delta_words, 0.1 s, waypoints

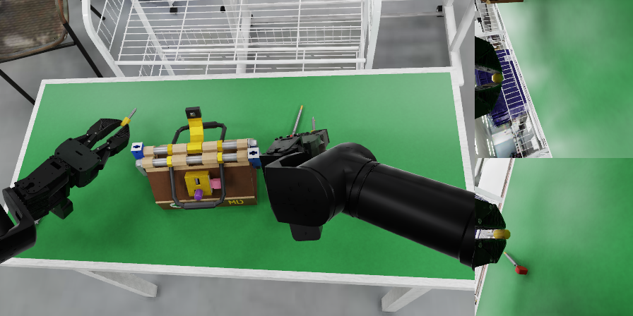R 21 790 399, 21 74 64, -97 25 4, 10. L -383 797 465, 40 44 80, -80 -26 54, 12. Camera 915, -15 90 41, 99 16 0

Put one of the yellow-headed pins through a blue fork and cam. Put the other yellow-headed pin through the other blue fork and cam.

R left 8 down 2 near 13 tipaway 6 ccw 14 tipright 8 close 10 L left 4 up 1 near 33 tipaway 7 cw 14 tipleft 4 close 12
